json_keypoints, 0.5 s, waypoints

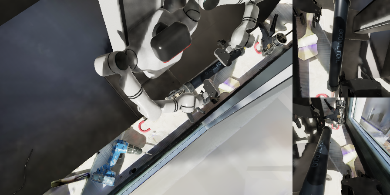R 302 170 18, 11 67 -74, 99 -11 5, 33. L 142 342 115, -24 20 -95, -97 -8 23, 63. Camera 373 -369 1495, -19 15 -97, 62 78 0
{"right": {"points": [289.1, 89.7, 106.3, 275.9, 172.8, 16.7, 328.1, 167.1, 19.3]}, "left": {"points": [170.4, 318.2, 228.9, 101.8, 338.2, 124.0, 182.1, 345.0, 105.4]}}

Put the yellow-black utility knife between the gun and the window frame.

{"right": {"points": [290.1, 89.1, 110.9, 277.1, 172.2, 21.4, 329.3, 166.8, 24.2]}, "left": {"points": [170.6, 318.3, 229.0, 101.2, 338.3, 124.4, 182.9, 345.3, 105.3]}}
